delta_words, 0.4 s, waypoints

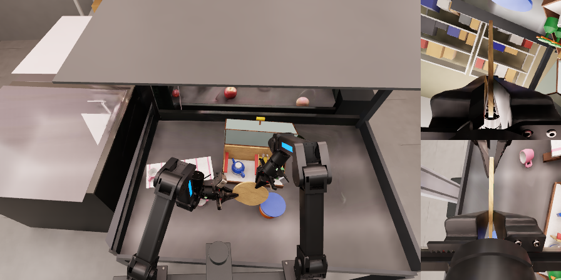R 172 949 423, -45 82 -35, -11 33 94, 6. L 83 983 402, 98 20 3, -9 33 94, 6. Camera 1219, -2 82 57, 100 2 0

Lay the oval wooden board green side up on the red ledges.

R near 2 tipaway 0 close 6 L away 1 tipaway 0 open 13
